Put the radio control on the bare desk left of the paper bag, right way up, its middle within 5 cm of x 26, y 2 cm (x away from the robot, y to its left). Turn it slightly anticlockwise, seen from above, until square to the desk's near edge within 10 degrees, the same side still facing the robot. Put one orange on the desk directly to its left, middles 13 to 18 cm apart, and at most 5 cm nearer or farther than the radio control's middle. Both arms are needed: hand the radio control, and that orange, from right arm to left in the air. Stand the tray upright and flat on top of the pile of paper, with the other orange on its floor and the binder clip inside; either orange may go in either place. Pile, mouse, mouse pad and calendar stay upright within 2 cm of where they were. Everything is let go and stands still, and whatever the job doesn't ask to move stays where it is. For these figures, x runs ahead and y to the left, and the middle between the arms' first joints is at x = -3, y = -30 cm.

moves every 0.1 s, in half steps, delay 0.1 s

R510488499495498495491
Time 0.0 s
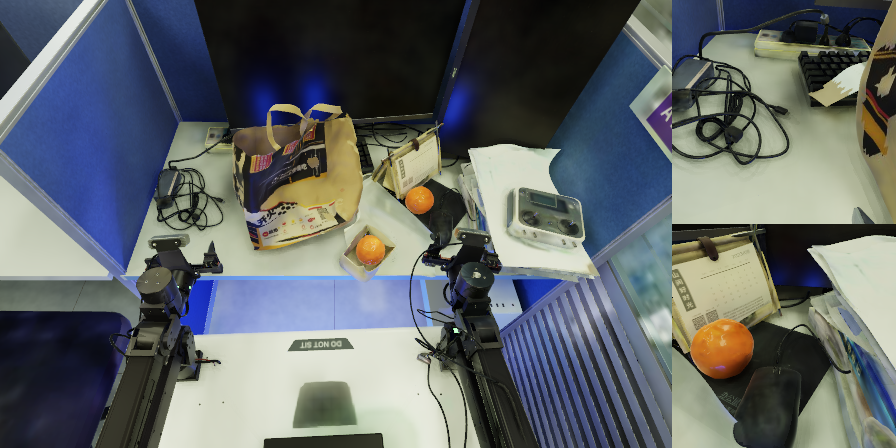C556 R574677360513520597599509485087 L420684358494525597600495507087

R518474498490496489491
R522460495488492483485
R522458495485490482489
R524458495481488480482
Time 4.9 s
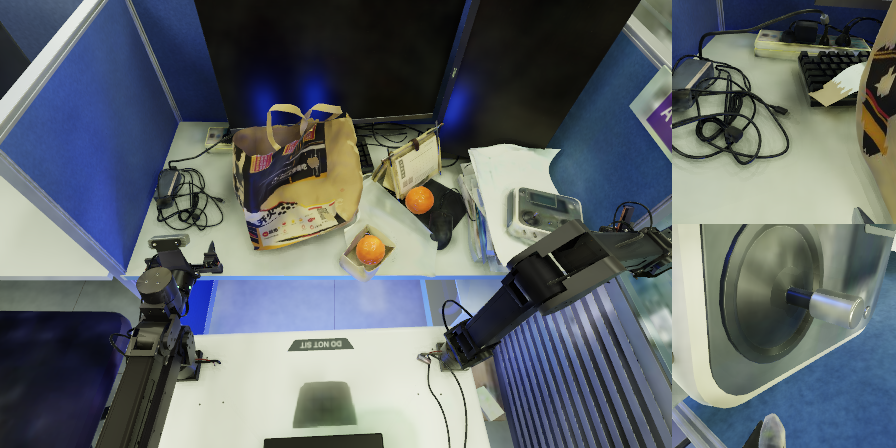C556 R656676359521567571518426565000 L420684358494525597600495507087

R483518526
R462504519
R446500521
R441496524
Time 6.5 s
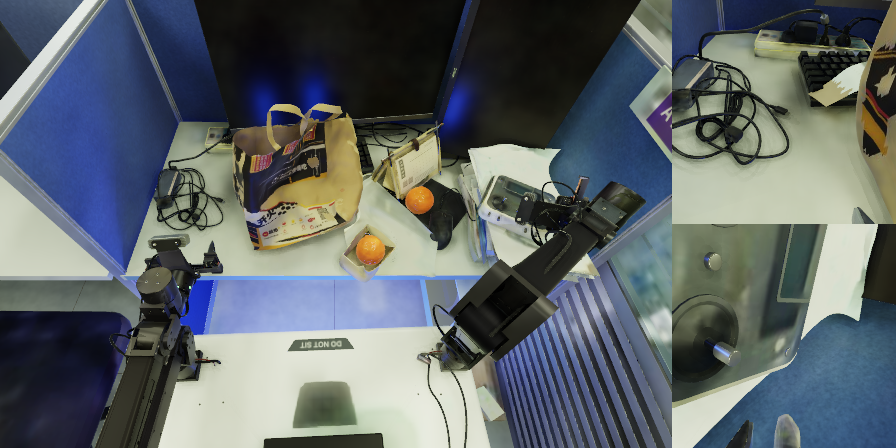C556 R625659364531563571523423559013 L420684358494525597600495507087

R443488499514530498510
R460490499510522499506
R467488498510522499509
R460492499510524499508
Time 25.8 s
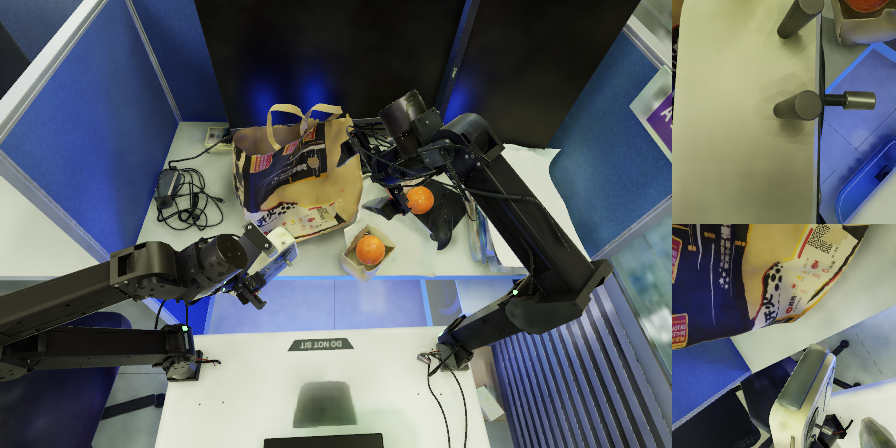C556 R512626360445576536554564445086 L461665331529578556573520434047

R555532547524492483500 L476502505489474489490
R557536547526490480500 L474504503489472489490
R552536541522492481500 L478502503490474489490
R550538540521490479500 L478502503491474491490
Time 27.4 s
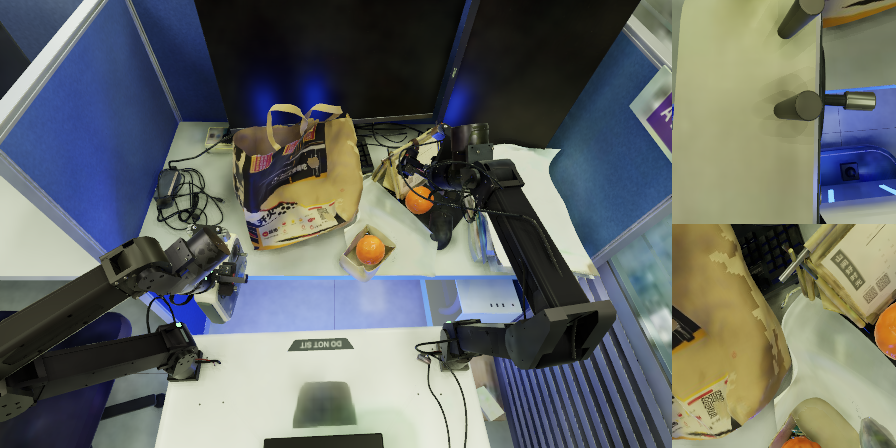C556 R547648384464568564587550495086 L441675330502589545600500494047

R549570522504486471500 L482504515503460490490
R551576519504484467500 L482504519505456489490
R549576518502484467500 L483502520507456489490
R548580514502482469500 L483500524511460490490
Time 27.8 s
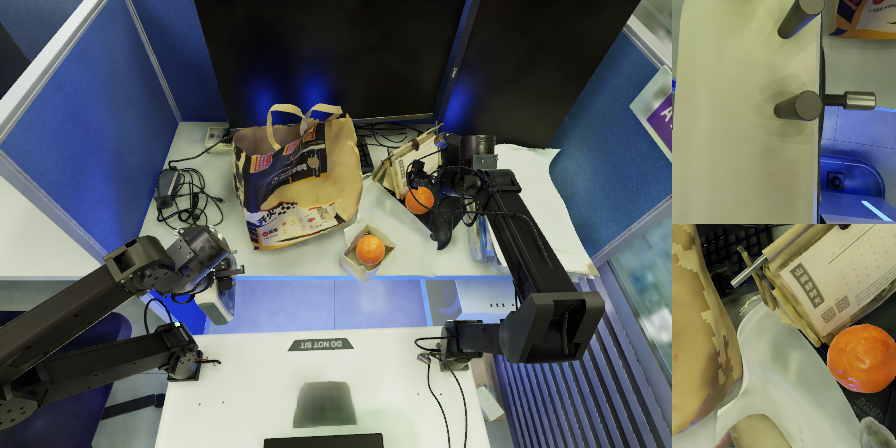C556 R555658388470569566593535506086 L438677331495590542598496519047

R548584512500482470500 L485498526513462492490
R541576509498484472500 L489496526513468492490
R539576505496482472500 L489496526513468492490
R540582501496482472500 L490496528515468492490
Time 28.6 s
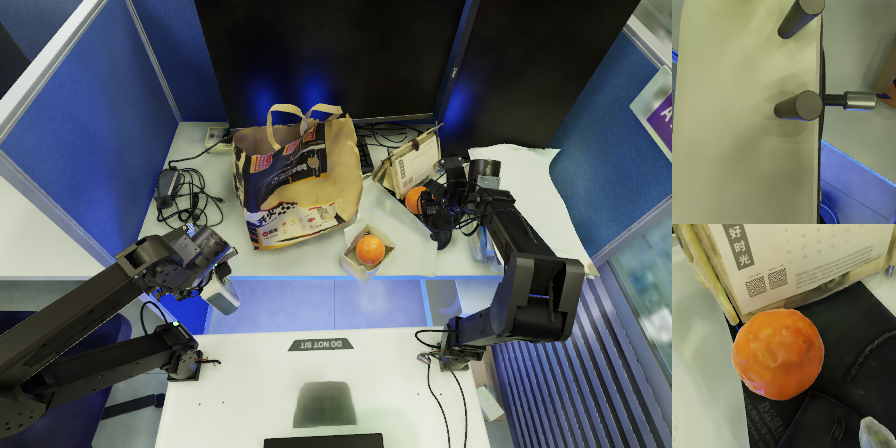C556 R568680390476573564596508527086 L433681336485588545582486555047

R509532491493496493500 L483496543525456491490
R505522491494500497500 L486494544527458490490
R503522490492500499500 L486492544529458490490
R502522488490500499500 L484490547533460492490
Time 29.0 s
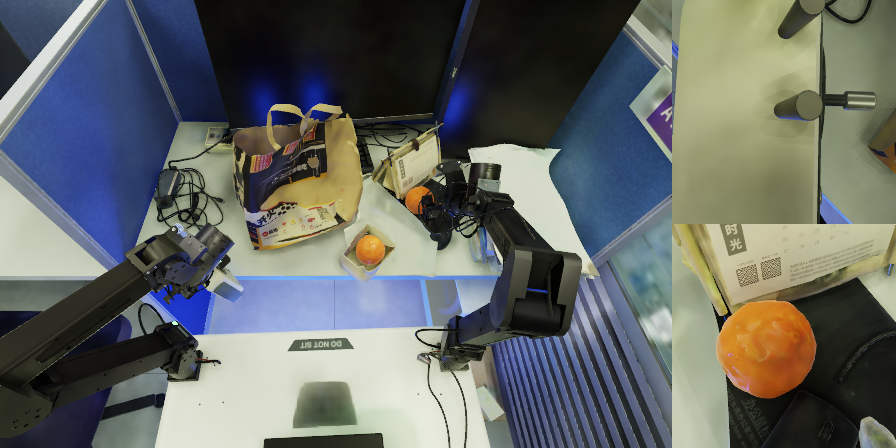C556 R568681390477574564596505529086 L431683341478584549565476572047

R502522488490500499500 L482490547533460492490
R504522487490502499500 L482488547535460491490
R504522487490502499500 L482486547537460491490
R505522489492502499500 L482484547537462491490
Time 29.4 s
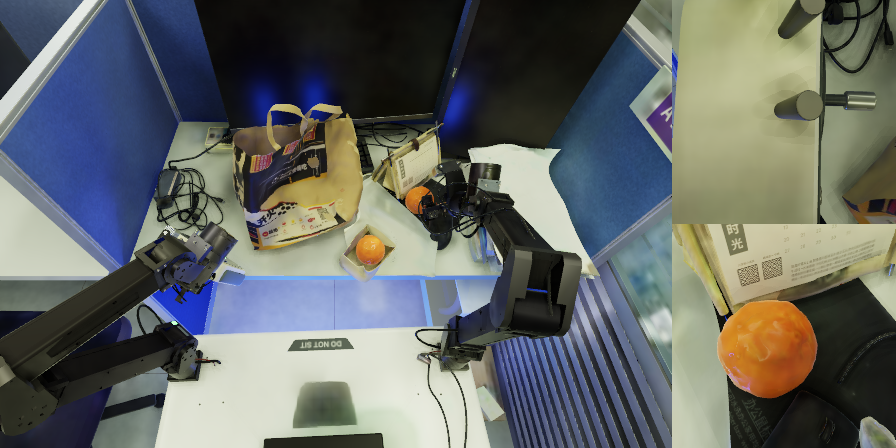C556 R568681390476574564595505529086 L428684348471579554546462580047

R505522489490502499500 L482482547539462491490
R505522489490502499500 L482480545541462492490
R504522487490502499500 L480478545541462492490
R504522487490502499500 L480476543541464492490
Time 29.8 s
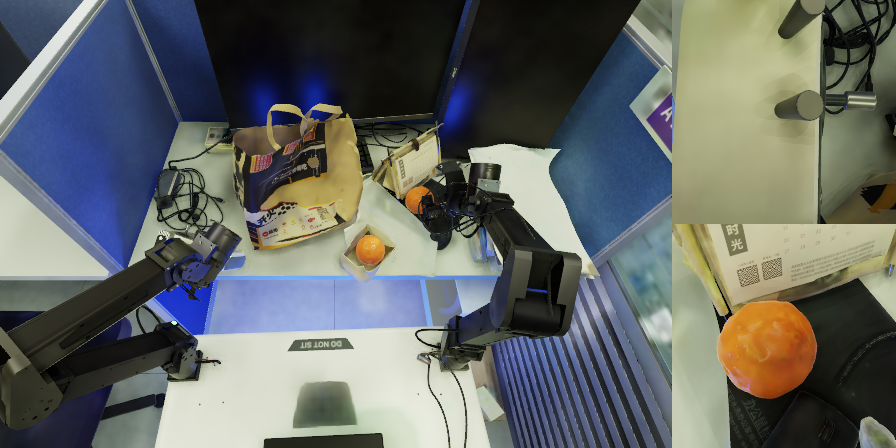C556 R568681390477573564595505529086 L426685354463571560526446580047

R504522487490502499500 L481474539541468492490
R504522487490502499500 L484474530534476496490
R504522487490502499500 L484472528530478498490
R503520492492502499500 L483474526530478498490
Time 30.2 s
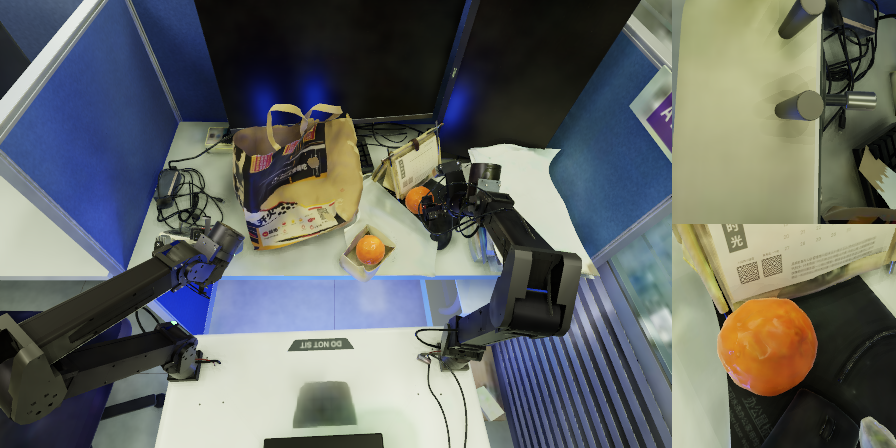C556 R568682390476575562596506529086 L424684358459565564512435575047

R503514494 L481474527532476498490
R503510496 L485474522526482501490
R502506498 L485472522526484501490
R502506498 L485472522526482501490
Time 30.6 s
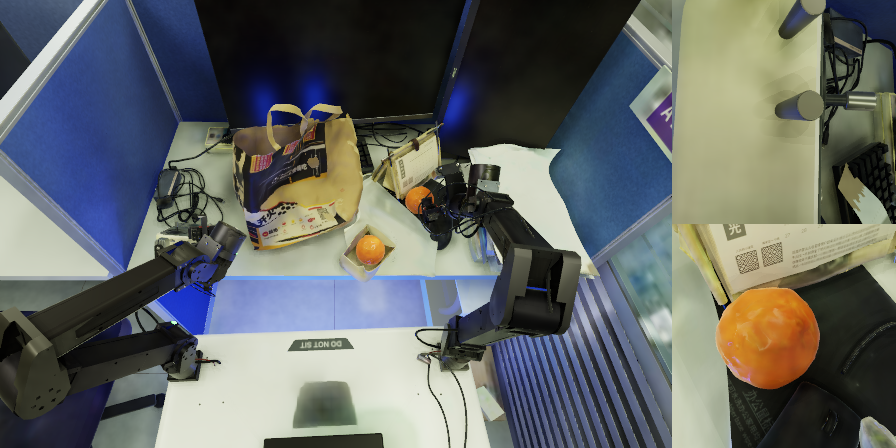C556 R569683389477575561596506529086 L423684360455560566504428569047

R502506498 L486472518523484503490
R502506498 L490472513519488504490
R502506498 L489474511515492504490
R502506498 L491474511513494504490
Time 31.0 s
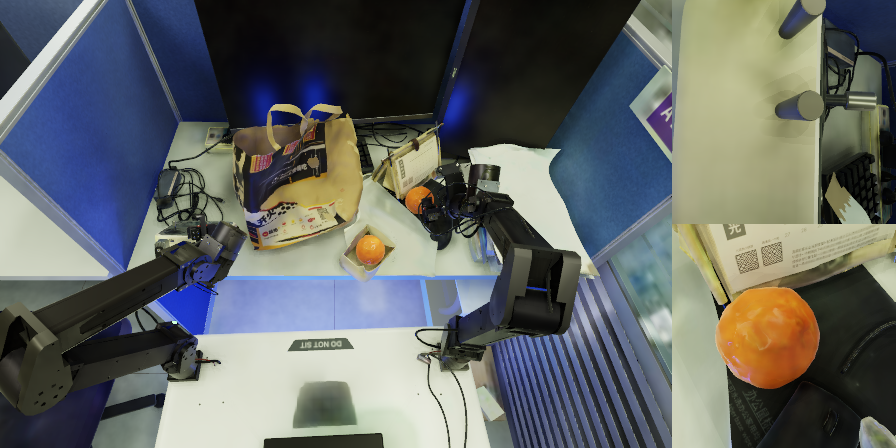C556 R569683389477576561596506528086 L423684361453558567500425566047

R502506498 L491474511513494504490
R502504498 L491476511513494504490
L491476511513494504490
L491474511513494506490
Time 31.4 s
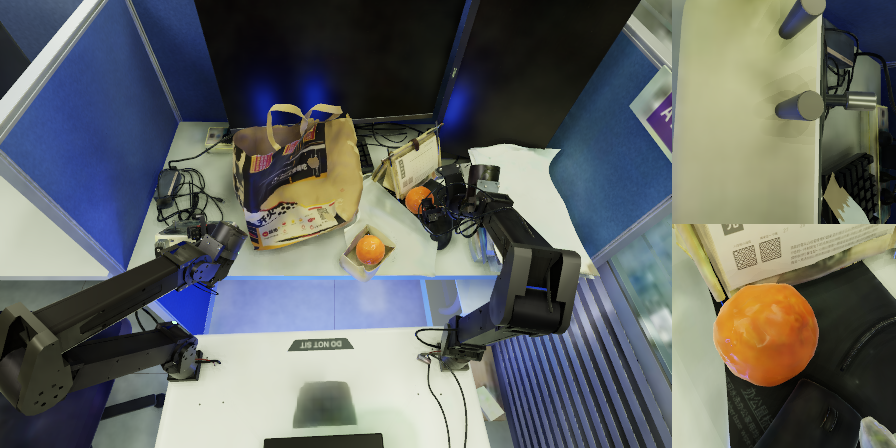C556 R569684389477576561596506528086 L423684361453558567500424565047

L491476509511494507490
L491474509511494507490
L489474510513494504490
L489474510513494504490
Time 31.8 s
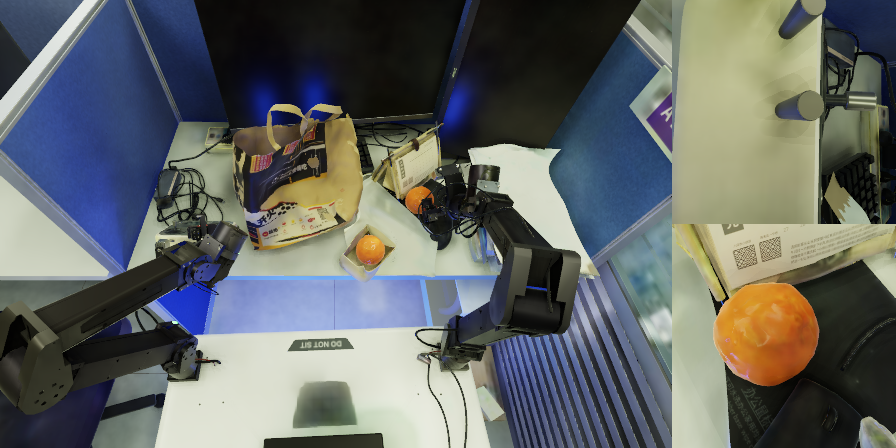C556 R569684389477576561596506528086 L423684361453558567500425566047

L491474509513494504490
L491476509511496507490
L491476509511496507490
L491476511511494507490
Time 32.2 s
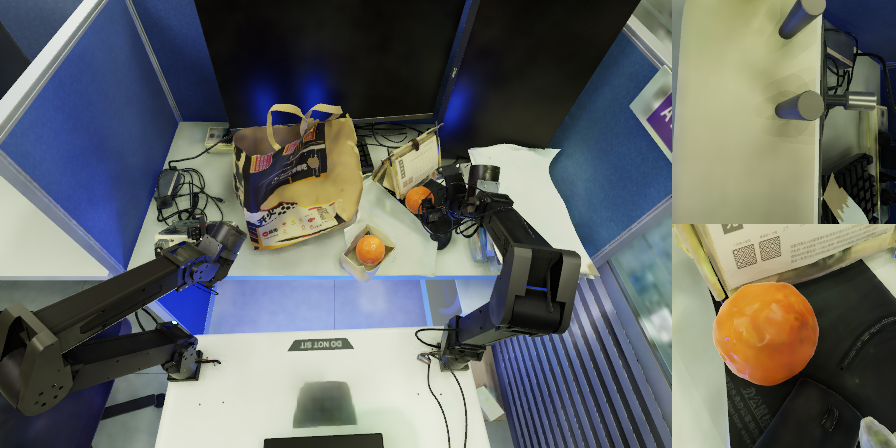C556 R569684389477576561596506528086 L422684361453558567500425566047

L491474511513494504490
L491474511513494504490
L491472511513494504490
L491474511513494504490
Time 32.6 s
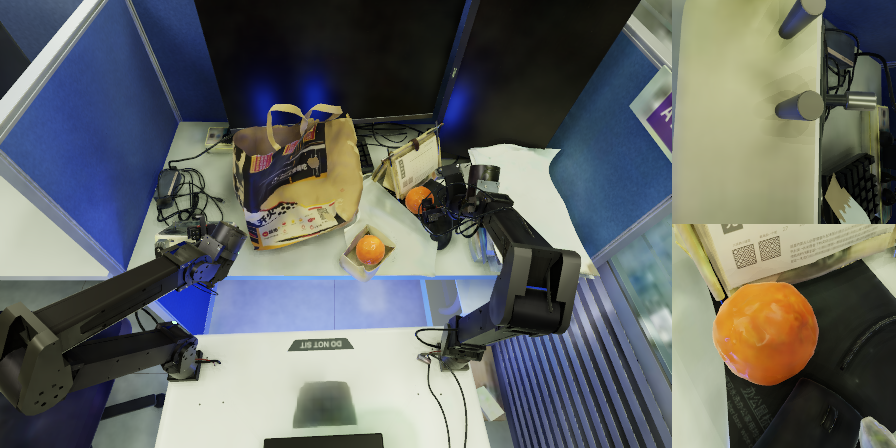C556 R569684389477576561596506528086 L422684361453558566500425566047

L491474511513494504490
L491474511513494504490
L491474511513494504490
L491474511513494504490
L493478509511496505490
L497484504506498503490
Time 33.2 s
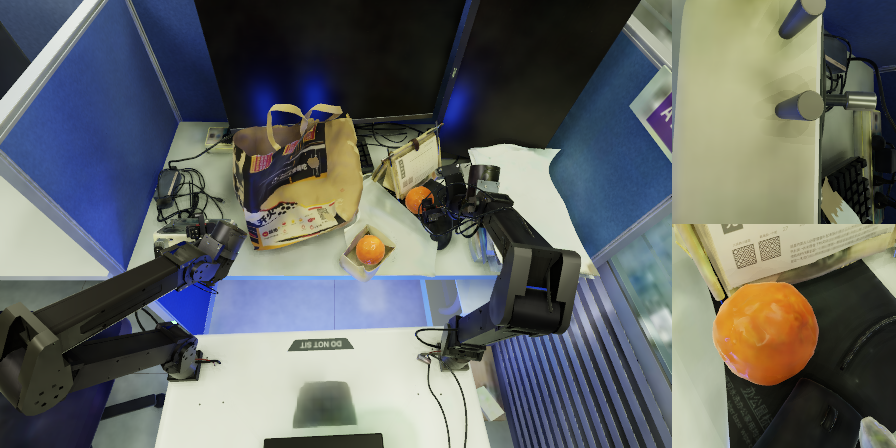C556 R569684389477576561596506528086 L421682362451554568500422563047

L498490502
L500494502
L500494502
L500494502
L500496500
L498496500
L498496500
hold
R490514519 L503512508
R483528537 L506530515
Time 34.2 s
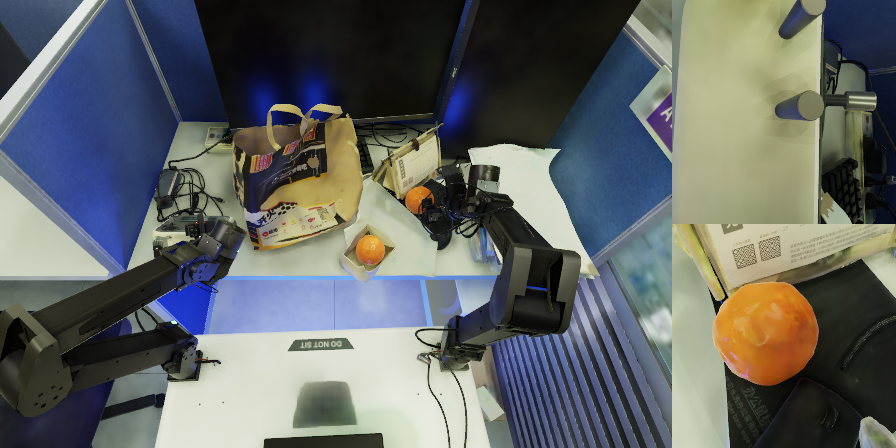C556 R569685390478577560596506528086 L422682363450554568500421562047

R477538554 L509542521
R476536564 L509544523
R486518546506502499500 L508526517
R489518540 L505520509
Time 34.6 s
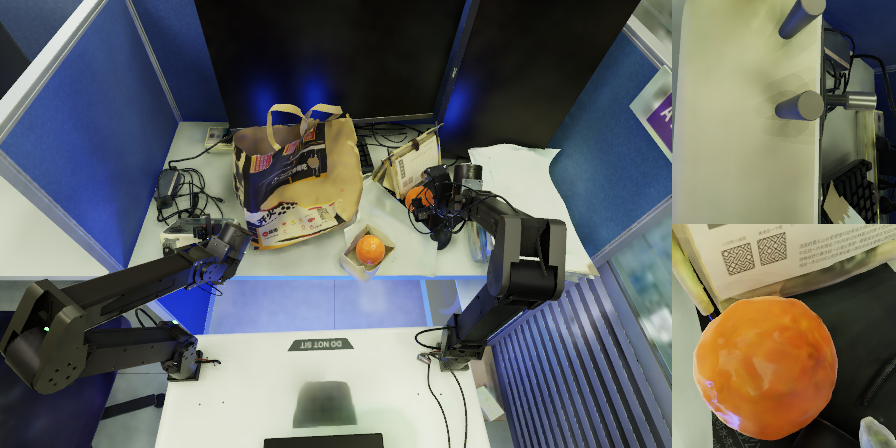C556 R564694397477578558595506529086 L423689366449553568501422562047

R490524544 L505522505
R488534544 L503528504
R487530540 L502528502
R494510529504500501460 L502532498502500498540
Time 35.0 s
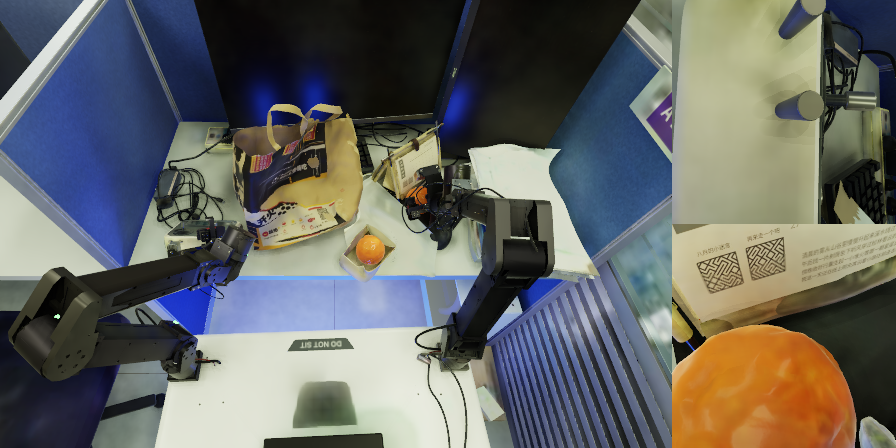C556 R563701404478578559596505529086 L423693367449553568501421561047

R498498516504500501460 L503540492500500498540
R499492510504502501460 L504550481496502499537
R499492508504502501460 L505552475494504497517
R499490508504502501460 L505536461496504497500
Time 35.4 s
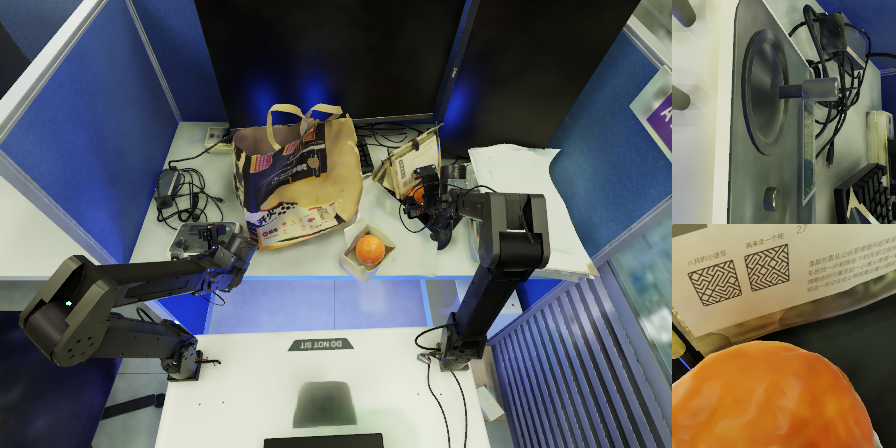C556 R562702405478578559596505529073 L423699365448551569500420559087

R499490508504500501460 L506522451496504497500
R500466500 L502514441494502499500
R499442492 L498516438490502499500
R498420484 L495510448490500501500
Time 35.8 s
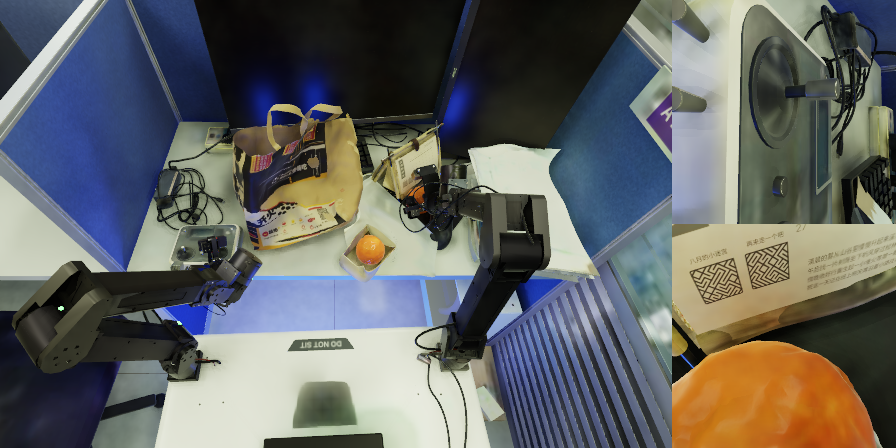C556 R562699403478579558596506529073 L424699357450550571500418558087

R496408486508500501490 L495502460490500501500
R496410482506498501490 L498492470492500501500
R484420472510490503490 L500492472488500500500
R471426464515484504490 L500490472486502500500
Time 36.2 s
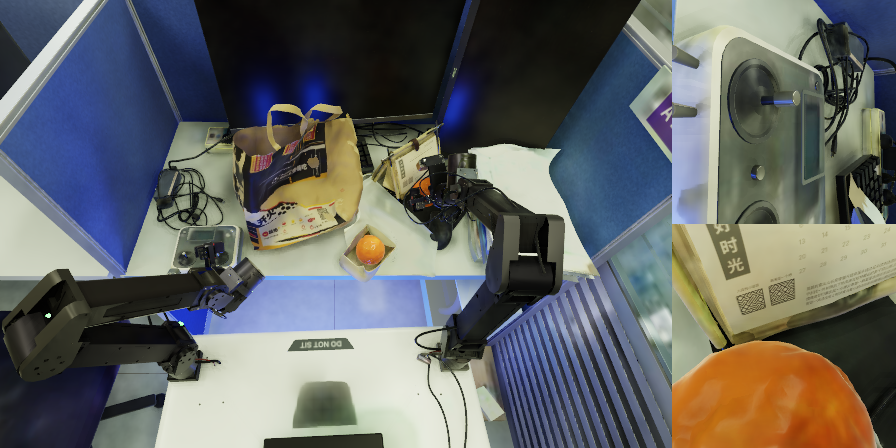C556 R562685399478577560595505529073 L425695354450549571500417556087

R465436462517480506490 L499490474486502500500
R454450460519474508490 L500484472486502502500
R444462455523466507490 L502476469484500502500
R454472472519474506490 L497488474484500502500
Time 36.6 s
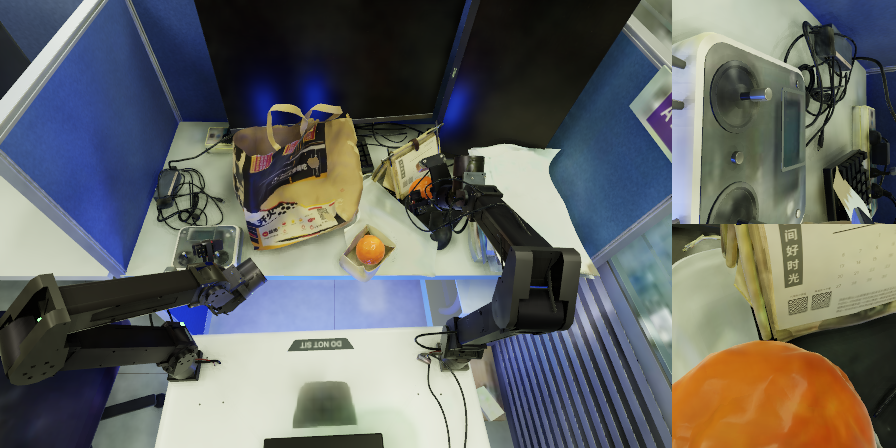C556 R556678389467571562590505542073 L427688352451549572499417556087

R452466474523474507490 L496494472478502499500
R447464467527470508490 L502492469471506498500
R456466476523474507490 L504502471473506497500
R452464474523472507490 L502522471469508496500
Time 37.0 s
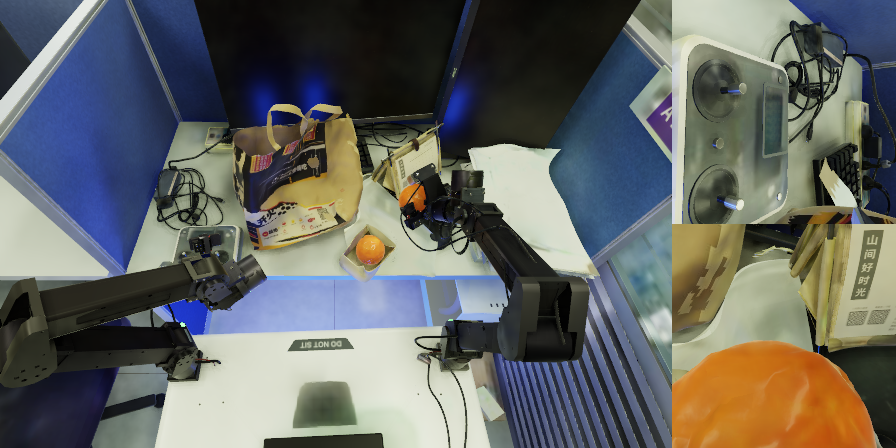C556 R549676382455564562583503556073 L428682350453552571499419559087

R447464465527468506490 L504532473465510493500
R456468472521474507490 L505528477469508494500
R452466472523472507490 L511530476465516495500
R447464463527470508490 L519532473458522489500
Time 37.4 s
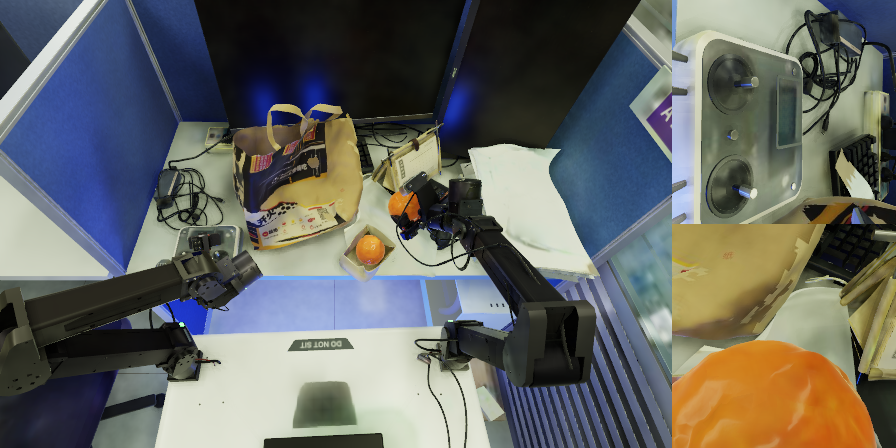C556 R543673375446557562574498567073 L428683349458560568500425567087

R456466470523474507490 L517530476464520491500
R454464470523472509490 L523528477466524490500
R447466463525468509490 L529526476464530489500
R453468468521474507490 L525524478468526490500
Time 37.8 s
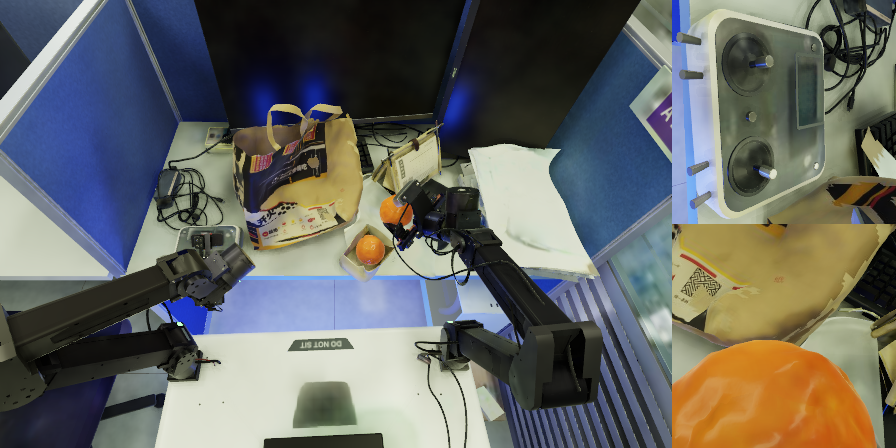C556 R535671368434549558563493578073 L432684347470571563504435575087

R451466468523472507490 L529520478472530488500
R443468463525468509490 L535518477472536486500
R454472472521474507490 L531518478476530489500
R450470472523472509490 L536516479478534489500
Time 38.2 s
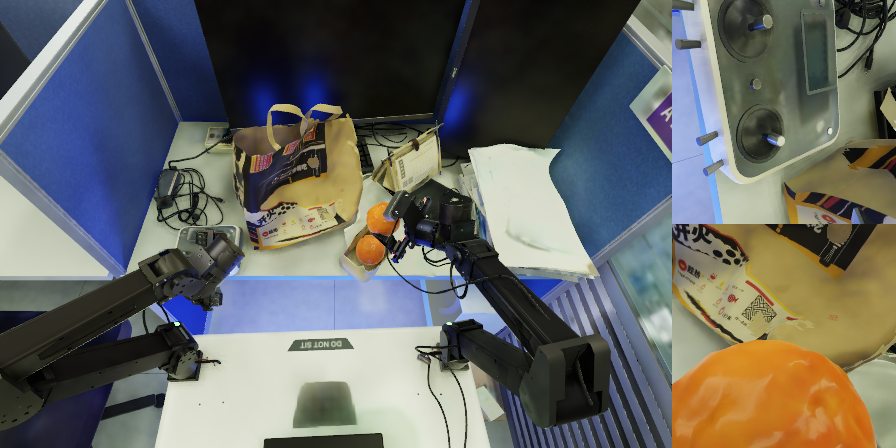C556 R527669361424542550549487586073 L436684346484577561512440579087

R439470470527470508490 L541512478480540487500
R452472474521474507490 L536514481482532488500
R448472477521474509490 L538510481484536488500
R438474476525470509490 L542506480486542488500
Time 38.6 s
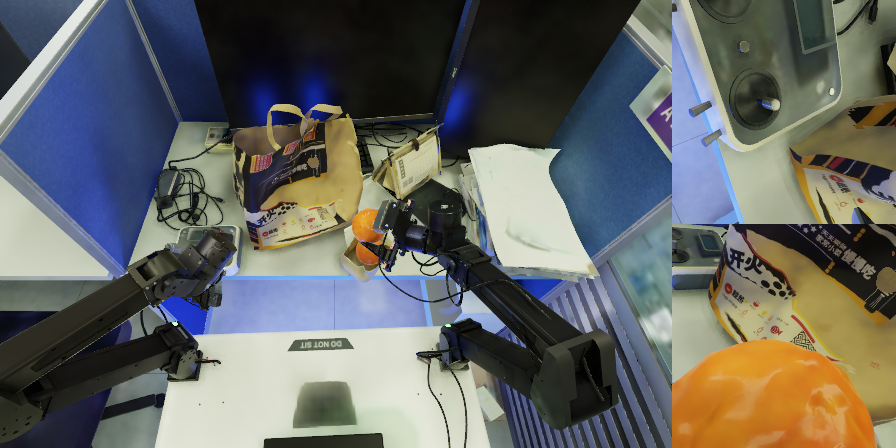C556 R520668356417535543538479590073 L440683346497580561522441578087

R449476481521476509490 L538508481489534489500
R447474481523474509490 L540506481490536489500
R435476478525470509490 L544500480492542487500
R447478481521476509490 L538504481492536489500
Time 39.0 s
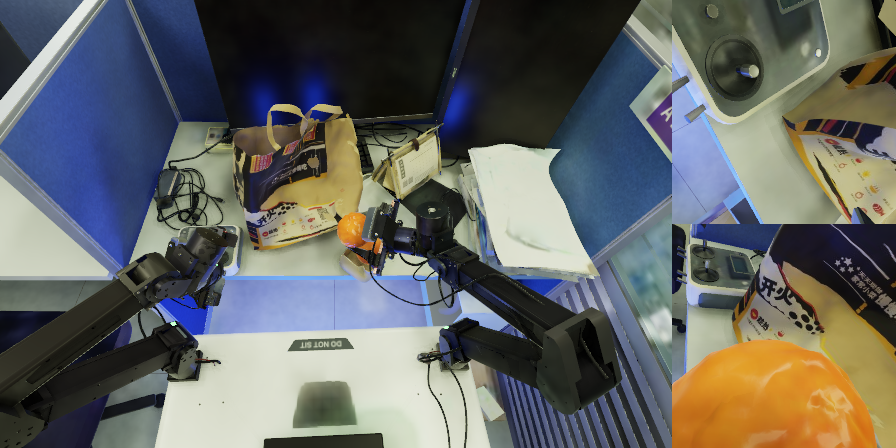C556 R510668352410530531523471593073 L445680345512578561533439572087

R447476481524474511490 L540502481495538491500
R435476478526470511490 L542498480499542490500
R447478481521474509490 L538502479497534490500
R445470481524474511490 L538500479499536492500
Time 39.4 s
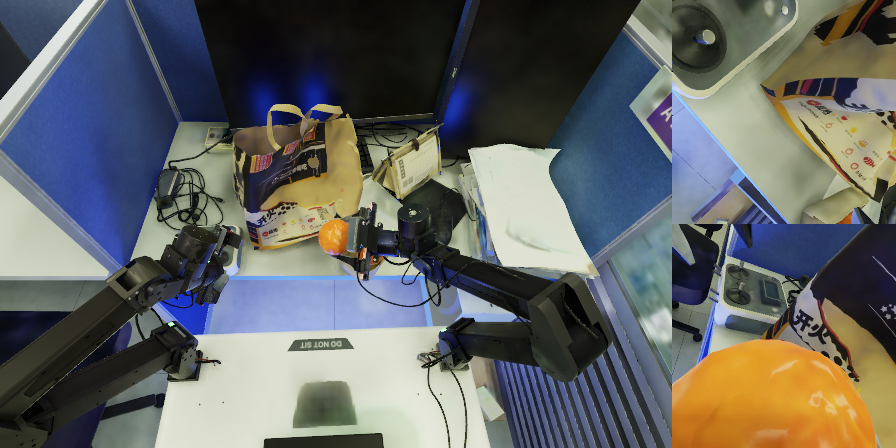C556 R500670348405525519509463593073 L449677345524575562542435563087

R435470478528470512490 L541496478501542492500
R447474481522474511490 L536500481499536492500
R447472481522474511490 L538498481503538492500
R435472478526470513490 L541492478507542491500
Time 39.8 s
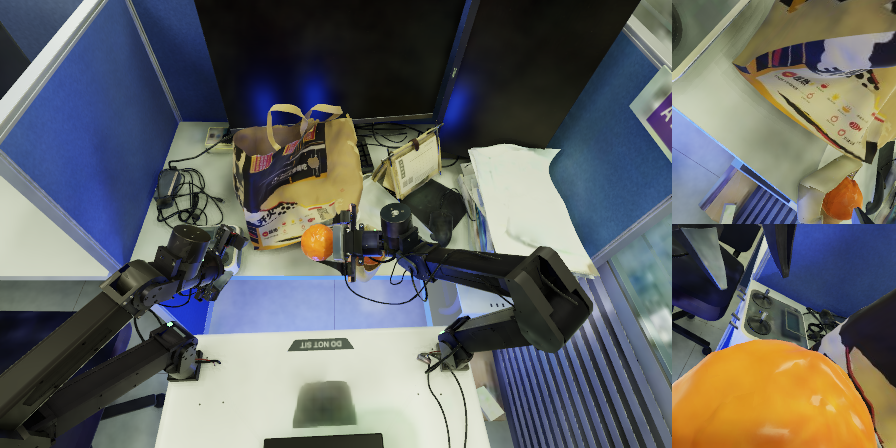C556 R492669346403521508498455589073 L453675344535571561550431552087

R436474476526470513490 L545484478513548492500
R453476478522476511490 L545484478515550494500
R474476487513486510490 L543484476517550494500
R487478494509492507490 L543482474519548493500
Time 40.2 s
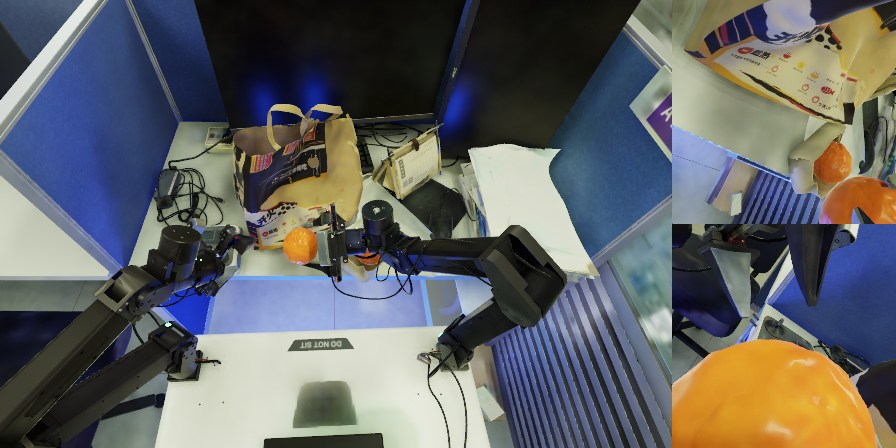C556 R483669343402518497487446583073 L457670343549562562558424530087

R496478497507494507490 L543480474522548495500
R496480497505496505490 L541480474522546495500
R497482496505496505490 L539482473524546497500
R497482496505496505490 L536482471526546497500
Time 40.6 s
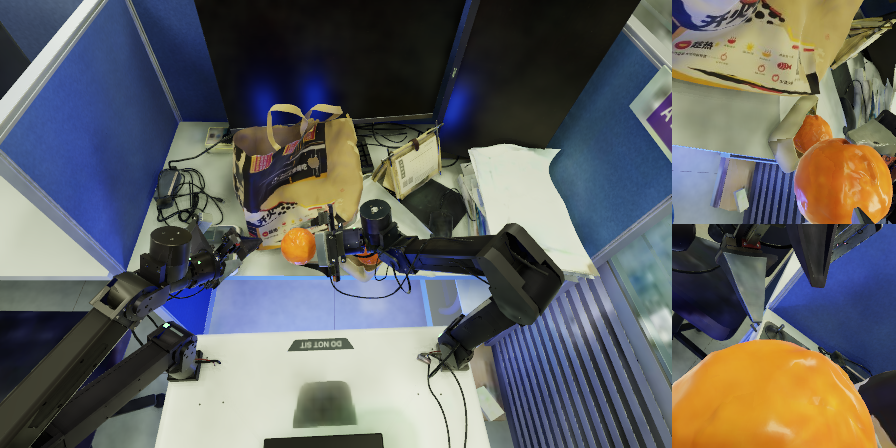C556 R483669343402518496487445583073 L462665342561551561562422504087

R496482497505496505490 L534482471526544497500
R496482497503496506490 L533484471524540497500
R498482498503496506490 L529490474516534498500
R497482496505496505490 L527494474514530498500
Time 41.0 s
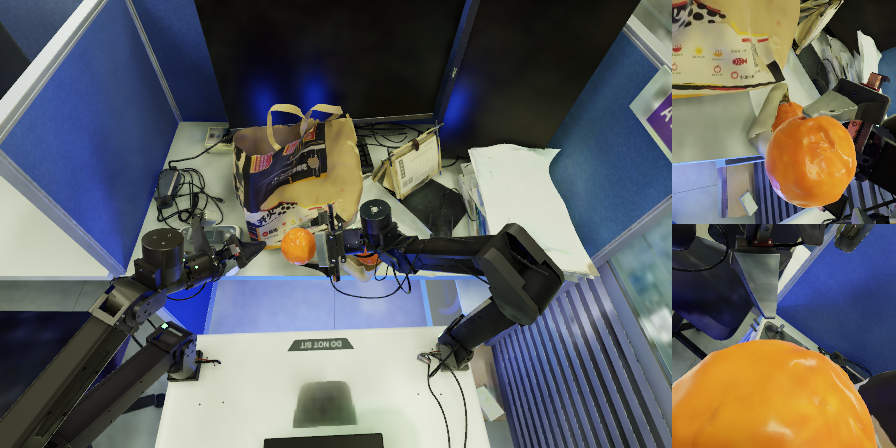C556 R483669343402518496486445583073 L464661340570541559562424480087

R496482497505496505490 L525494473514530498500
R496482497505498505490 L525492473516532498500
R498482498503498506490 L523496475510528497500
R498482498503498506490 L523498475508526497500
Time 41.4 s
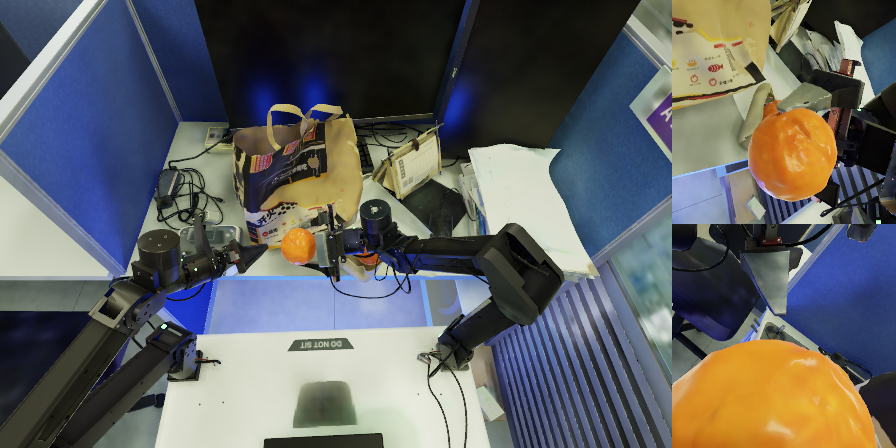C556 R483669343402518496486445582073 L466659339574536557560428467087

R498482498505498505490 L523496473510526497500
R498482498505498505490 L519498475506524497500
R498482498505498505490 L517502478500520498500
R498482498505498505490 L515506480496516497500
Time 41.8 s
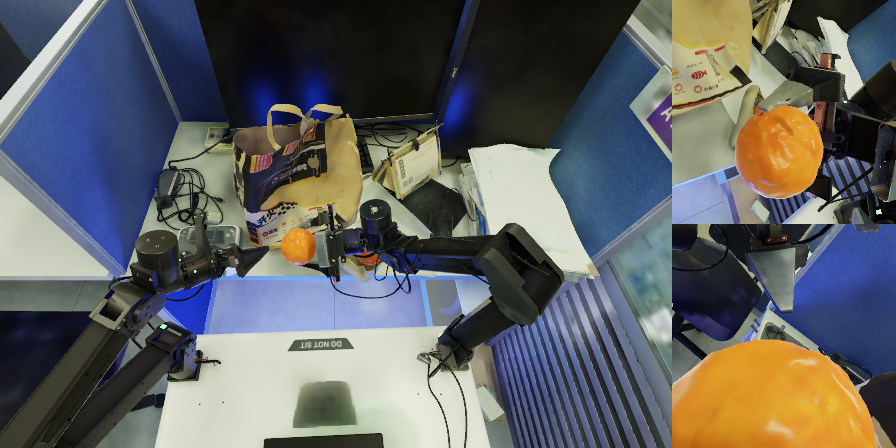C556 R483669343402518496486445582073 L466658338576533556559430460087

R498482498505498505490 L515506478494516497500
R498482498505498505490 L515506480494516497500
R498482498505498505490 L515506480494516497500
R498482498505498505490 L515506478496516497500
R498484498505498505490 L515506478496516497500
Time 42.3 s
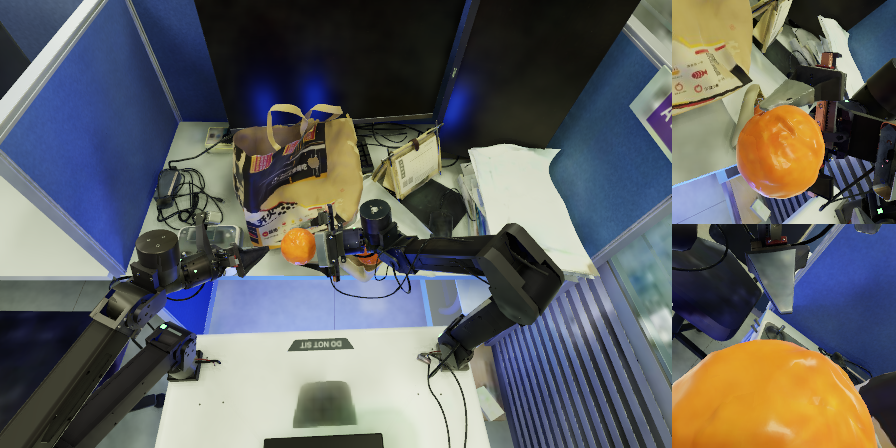C556 R483669343402518496487445582073 L466658338576533555559430460087

R498486498 L515504478496516497500
R498492498 L515506480494516497500
R498494498 L515506480494516497500
R498494498 L515506478494516497500
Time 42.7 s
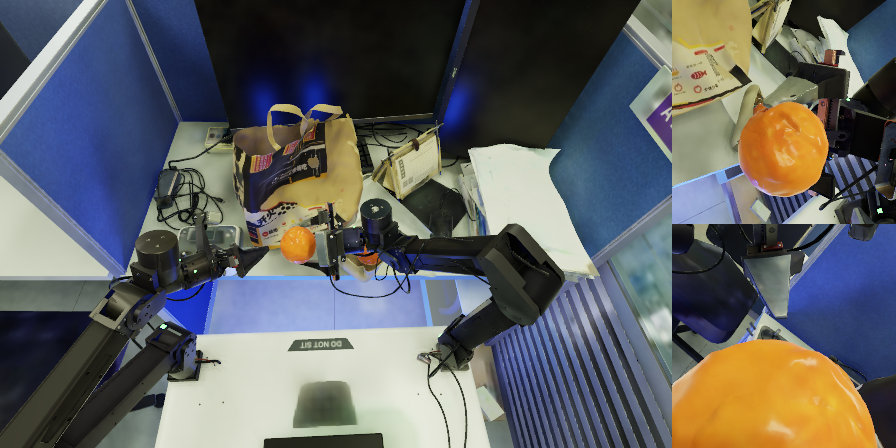C556 R483668343401516496487444582073 L466658338576533555559430460087

R498494498 L515506478496516497500
R500496498 L515506478496516497500
R500496498 L515506478496516497500
R500496498 L515506480494516497500
